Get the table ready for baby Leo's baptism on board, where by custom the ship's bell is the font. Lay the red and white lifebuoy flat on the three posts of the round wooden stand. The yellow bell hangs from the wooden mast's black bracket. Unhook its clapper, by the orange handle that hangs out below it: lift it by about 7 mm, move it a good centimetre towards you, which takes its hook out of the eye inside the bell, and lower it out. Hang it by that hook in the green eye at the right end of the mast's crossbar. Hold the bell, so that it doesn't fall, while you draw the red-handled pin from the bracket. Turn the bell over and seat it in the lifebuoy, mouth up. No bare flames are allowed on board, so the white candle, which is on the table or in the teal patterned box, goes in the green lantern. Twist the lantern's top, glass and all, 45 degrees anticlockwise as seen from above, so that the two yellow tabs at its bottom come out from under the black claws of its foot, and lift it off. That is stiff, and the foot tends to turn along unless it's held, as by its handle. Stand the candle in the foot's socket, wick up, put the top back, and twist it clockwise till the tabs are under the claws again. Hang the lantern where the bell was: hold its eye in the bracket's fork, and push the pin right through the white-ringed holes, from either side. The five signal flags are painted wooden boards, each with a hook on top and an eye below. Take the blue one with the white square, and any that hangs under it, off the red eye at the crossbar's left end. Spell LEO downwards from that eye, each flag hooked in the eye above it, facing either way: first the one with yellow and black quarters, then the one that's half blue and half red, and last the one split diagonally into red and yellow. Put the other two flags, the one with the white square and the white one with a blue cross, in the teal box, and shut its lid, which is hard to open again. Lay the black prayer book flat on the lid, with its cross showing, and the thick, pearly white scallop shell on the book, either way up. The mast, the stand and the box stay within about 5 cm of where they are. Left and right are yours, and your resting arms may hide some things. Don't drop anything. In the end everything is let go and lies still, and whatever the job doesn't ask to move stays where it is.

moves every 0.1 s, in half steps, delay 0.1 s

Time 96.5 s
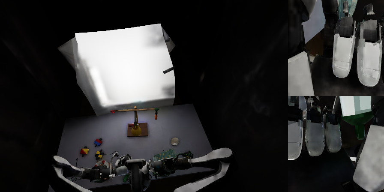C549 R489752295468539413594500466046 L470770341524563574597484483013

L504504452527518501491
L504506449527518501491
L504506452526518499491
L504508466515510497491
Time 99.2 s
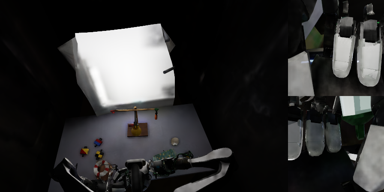C549 R489752295468539413594500466046 L471774322545525586589496454013

L501514497
L501514497
L502514499
L500514500
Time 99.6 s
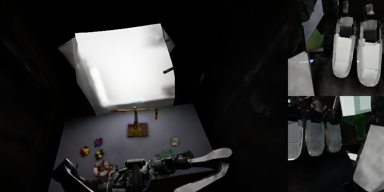C549 R489752295468539413594500466046 L471776322545525586589495454013

L500514500
L500512500
L500510500
L500508500
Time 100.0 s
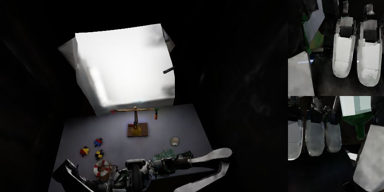C549 R489752295468539413594500466046 L471778322545525586589495454013

L500506500
L501504497
hold
hold
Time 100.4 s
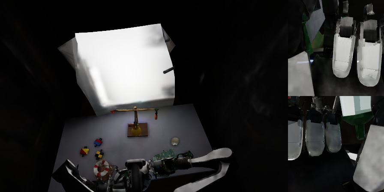C549 R489752295469539413594500466046 L471779322545525586589495454013

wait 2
R493500529499502506490 L500500500499500498527
R484500556499506510490 L500500500499500498527
R479508577501510509490 L492494488500500500520
R473510578501508509490 L485488474500500500513
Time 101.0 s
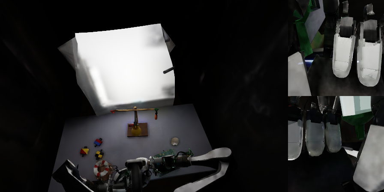C549 R488752302465538414593503463046 L471779321545525585589495454023

R469510573499506510490 L480484466500500500508
R459516568501506504490 L485488474497500499506
R451520559501508497490 L489494483494502502505
R445520551499506496490 L492496488495502503505
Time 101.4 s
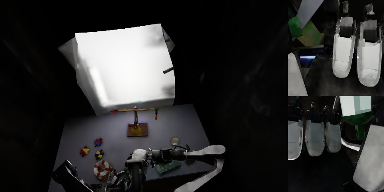C549 R483755316459537417590505457046 L468777316546526585589494454028

R462510530 L494496494499502503505
R463510520501502497490 L494498492492504506506
R463510520501504494490 L495498489487506509506
R462508518501504494490 L494496487488506508505
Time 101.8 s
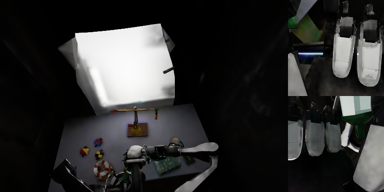C549 R477758322457537418589503455046 L468777314547529583588494453029

R469506511 L494496494493504507505
R482502502 L495498496488506511506
R492498498 L498498494478510514506
R496498501 L496498498477510520506
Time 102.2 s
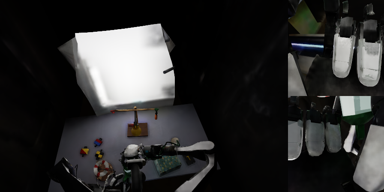C549 R472760324457539419588501453046 L467777312548540578587493450031

R497498502 L494496506481508522506
L491500511483506521505
L489502512488504518505
L488506511489504517505
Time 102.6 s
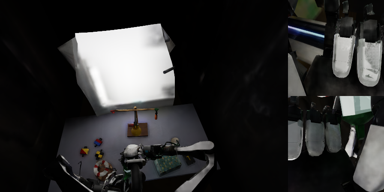C549 R472760324457539419588501453046 L467779310546560566584494447032

L490508507491502516505
L490506507494502513500
L492506506494500509500
L496502505
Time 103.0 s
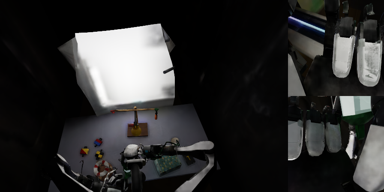C549 R472759324457539419588501453046 L465781311540570560584499446033

L499498506
hold
hold
hold
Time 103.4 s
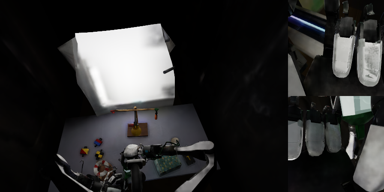C549 R472759324457539419588501453046 L464781312539570559584499446033

hold
R501510497499498498490 L498510501
R501520497496496498490 L497522499
R501534497 L499534498
R499542498 L502538499500498500500
R499532496497498499490 L502530496
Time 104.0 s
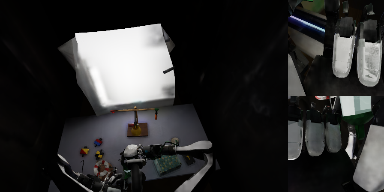C549 R472763325458539418589501455046 L464784312539570560584500446033

R498526494 L502522496
R499526496 L502516496
R501524497 L502514499
R501520494 L502512499
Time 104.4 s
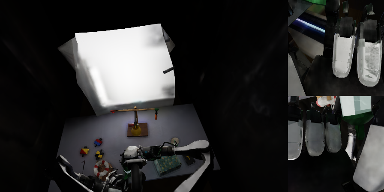C549 R471767325459539418590501455046 L464788312538570560584500446033

R501516497 L502510499
R501514497 L502506499498498501465
R501516497 L499504498498498501465
R501518497 L499502498500500500478
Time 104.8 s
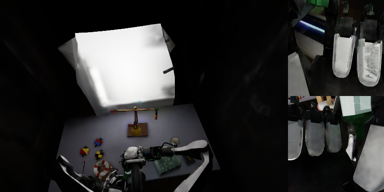C549 R472771325459538417590500456046 L464789312538570560584500446021

R501514497 L500502500500500500488
R501508497 L499502498500500500488
R501504497 L501502497500500500488
hold
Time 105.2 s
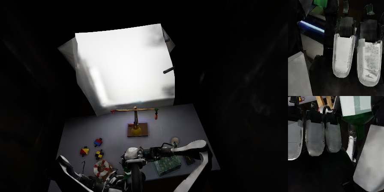C549 R472773324459538417590500456046 L464789312538570560584500446017

hold
hold
R502502499499504498490
R503504498499508498490
R503510493497510499490
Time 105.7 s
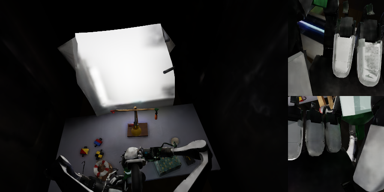C549 R472773325457539418589500454046 L464789312538570560584500446017

R501512490496510501490
R502514492497506499490
R505516497
R506518501
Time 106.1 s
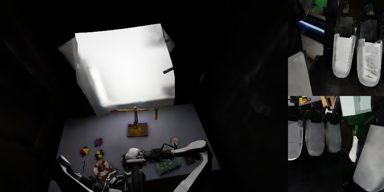C549 R472775324453537420586499449046 L465789312538570560584500446017

R504516499
R505516497
R504514495
R503512498
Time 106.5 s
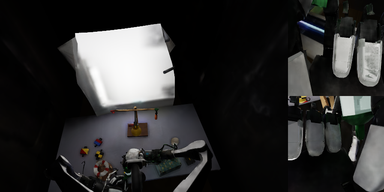C549 R472776324452536420586501449046 L464789312538570560584500446017

R503510498
R503508498
R503506498
R503506498
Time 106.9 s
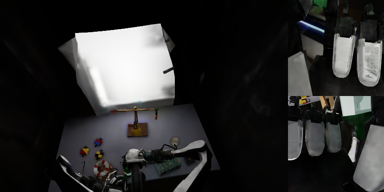C549 R472777324453537420586501449046 L464789312538570560584500446017

R503506498
R503504498
R503504498
R503504501
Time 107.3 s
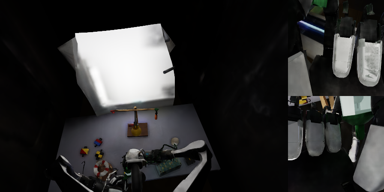C549 R472777324453537420586500449046 L464789312538570560584500446017

R503504501
R502504499
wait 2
R503502498500506500490
R502500496500512500490
R504500495499520498490
R504500495497526499490
R504500495496532501490
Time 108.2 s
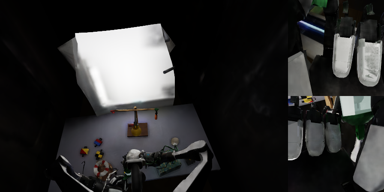C549 R472777324447538424582501443046 L464789312538570560584500446017

R504500495496536501490
R503500493496538501490
R502500492496538501490
R502500492496538501490
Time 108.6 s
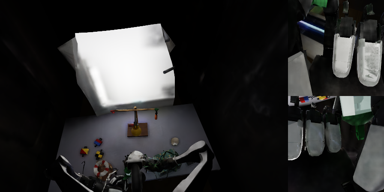C549 R472777324429538440565501424046 L464789312538570560584500446017

R502500492496538501490
R501500494496538501490
R502500496496540501490
R499500496497540502490
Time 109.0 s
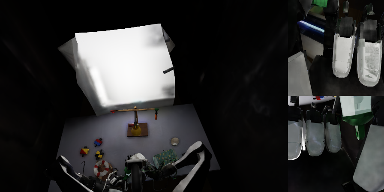C549 R473777323417539459545501411046 L465789312539570560584500446017

R499500496497540502490
R499500496497534502490
R499500496496528501490
R499500498496516501490
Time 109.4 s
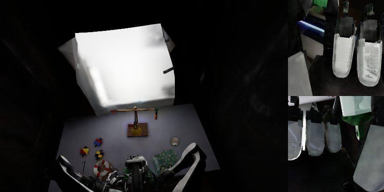C549 R473777323410538478524501403046 L465789311539570560584500446017

R500500500496508501490
hold
hold
R502502503
R502502503
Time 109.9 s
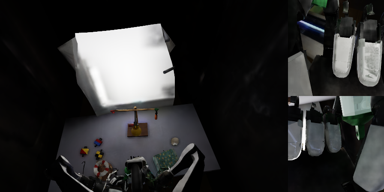C549 R473777322409538481521501402045 L465789312539570560584500446017

hold
hold
hold
R501500502500502500527 L500500500500500500527
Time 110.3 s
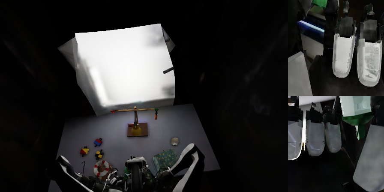C549 R473777323409538482520500402045 L465789312539570560584500446017

R501500502500502500527 L500500500500500500527
R501500502500500500518 L500500500500500500519
R495492503504498502512 L498502501501500502512
R496492505504500502508 L497502502501500502509
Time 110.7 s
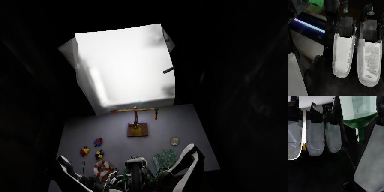C549 R474778322409538482519497402058 L465789311540570560584498446029

R498496504503500501506 L497502502501500502507
R499498503503500501505 L497502502501500502506
R500498500501500502505 L498502504501500502505
R500500500500500500505 L497502502501500502505
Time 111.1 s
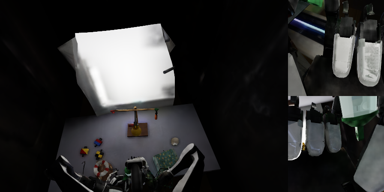C549 R473778322409538482519499402060 L465789311540570560584499446032

R523490506 L488482489501500502505
R547480512 L479464473500500500505
R549480516499502503505 L482456473501502502505
R544484519501504504505 L495454482504506499505
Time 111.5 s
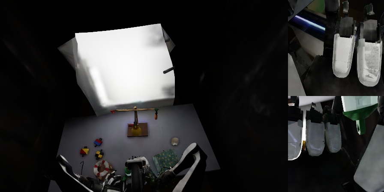C549 R475776322409536480520498402061 L461788311535571561585503448033

R531480518496508515509 L501442504516510502505
R526472517491512526508 L498432523526514507505
R521472532490512528512 L497426535532516512505
R517476544493512529510 L496424541535516513505
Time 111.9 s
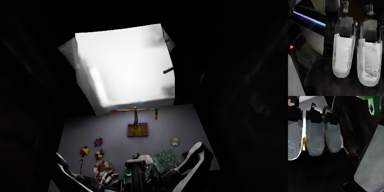C549 R480771325404523484515496401064 L458781311533568565582513445033

R505478562493512529512 L499428542535514513505
R497484574491512530510 L499432542534514511505
R498492554495508518509 L506452523522510504505
R489494555497506517510 L509456521521510506505
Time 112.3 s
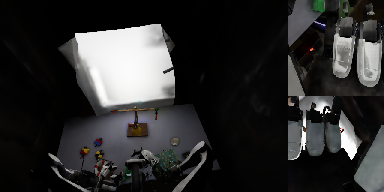C549 R480766333400498491509488401071 L455770320531556577575535444034

R479494562491506526509 L513456523524512508505
R478494553494504521507 L514458522522512504505
R484500559495502518510 L514462522521512503505
R486498565489502524509 L517462522525512505505
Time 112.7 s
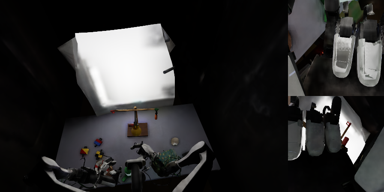C549 R478764346402483497506485401078 L454764327530546583568551447035

R487502564492502520507 L521464520522510504505
R503506573496502515510 L522466519522512504505
R511506574494498513509 L525468519522514504505
R519508579496498512508 L523470521522512504500
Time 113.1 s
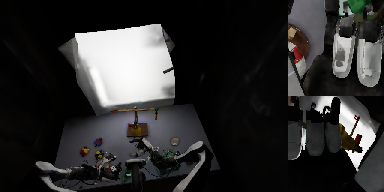C549 R476763357406467499509478403083 L454759333531535588562563453035

R532504580500496507507 L527472518524512503505
R538502575504494502506 L528474517522512504505
R543500575504492499505 L530478516519512504500
R532500555503496498500 L529480507514512500500
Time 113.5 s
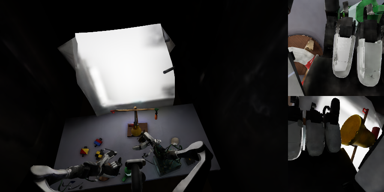C549 R480763368408460496514477404087 L455756339531525592556573461036

R541496554512490499500 L528482513518512502500
R547488553516480506500 L529482522526514509500
R542496544516484502500 L528484517521512506500
R538486547519488507500 L532484519523514506505
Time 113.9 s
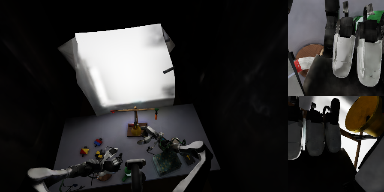C549 R487761379411457484526483405087 L456753345533513594549583472036

R533468536521482517500 L534486526528516510505
R521464527521482517500 L537486533533516514505
R511468527517486515500 L536488536533514514505
R502482513511492509500 L538488532533516514505
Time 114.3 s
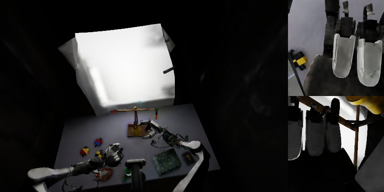C549 R494754385418451470537497407087 L458750354536497593539591488037

R496494505507498503500 L540490531532516512505
L539492529530514513505
L538492528532514515505
L537492526532514515505
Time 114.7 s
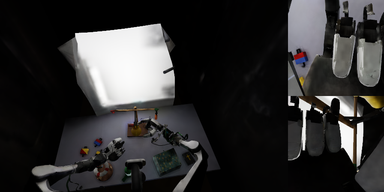C549 R494753387420450466538501408087 L460748361541481589528596507037

L535492524533514514505
L533492521533514514505
L534494518533516517505
L532496515531514518505
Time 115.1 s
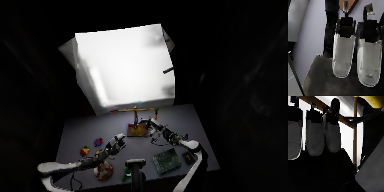C549 R494753387420450466538501408087 L462745370548464580516593532038

L530498513533514517500
L528496510532514515500
L527498508530514516500
L526496507532512515500
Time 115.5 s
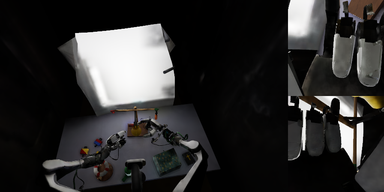C549 R494753387420450466538501408087 L464742375556452567507584554039

L526494507533512517500
L527496504533512517500
L524494503532512515500
L523494502531512518500
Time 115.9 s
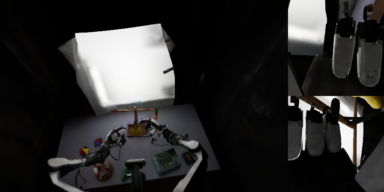C549 R494753387420450466538501408087 L464738379564444553501569573039

L522496500531512518500
L522494500533510517500
L522496497533510517500
L524496496533510517500
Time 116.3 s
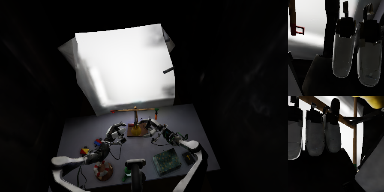C549 R494753387420450466538501408087 L465734381572440536496548587039

L524496496531510518500
L524494496530508516500
L522494497527508516500
L521498496519508511500
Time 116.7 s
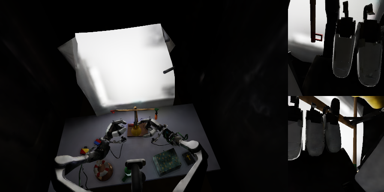C549 R494753387420450466538501408087 L466731382579442520494526596039

L521500496519506511500
L523500494522506514500
L523500494518506512500
L523500494517506511500
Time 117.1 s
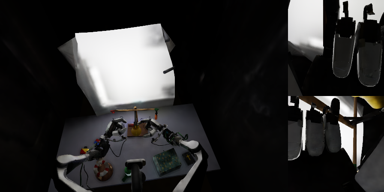C549 R494753387420450466538501408087 L467729382583445510494510599039

L520502494517506511500
L520506494510506508500
L518510495501506504500
L518512495496506505500
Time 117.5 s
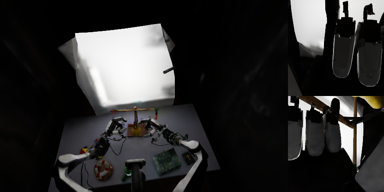C549 R494753387420450466538501408087 L467727382585448504495498600039

L517512493496504505500
L517512493495504503500
L517512493495504503500
L511508495
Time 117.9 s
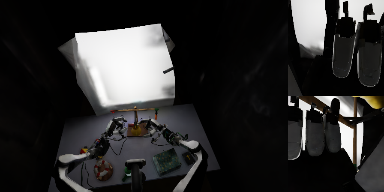C549 R494753387420450466538501408087 L468728382586449503495498600039

L508504497
L503502498
hold
hold
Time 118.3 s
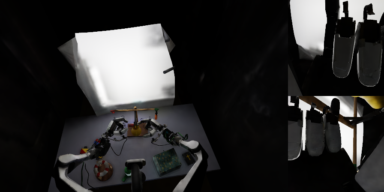C549 R494753387420450466538501408087 L469729382586450503496500600039

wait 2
R493500497 L510500501
R483500492 L519500499
R473498489 L531500499
R470496487 L533500499
R479496490 L526500499
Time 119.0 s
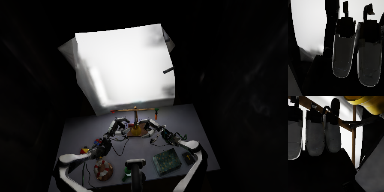C549 R491753386420451466538502408087 L473729381587451503496499600039

R482496491 L519498499
R484498494 L513498501
R484498494 L510498501
R484498494 L510500501
